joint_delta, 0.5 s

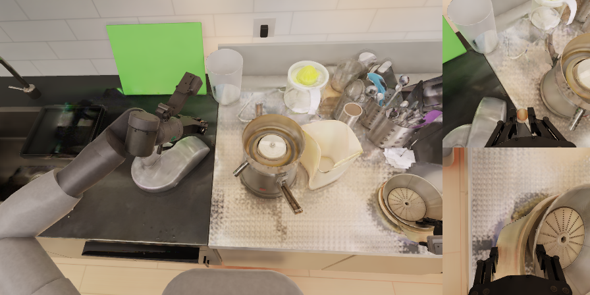R joints 86 95 -119 -73 6 -41 36, 315 -543 39, 35 35 -87, 91 8 40, 55. L joints -93 52 79 -104 -123 51 39, 540 127 300, 62 -33 -71, -47 -88 0, 16. Camera 99 3 911, 50 9 -86, 5 -100 -7

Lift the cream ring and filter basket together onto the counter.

R510563512409419577446499 L500500500500500500500484
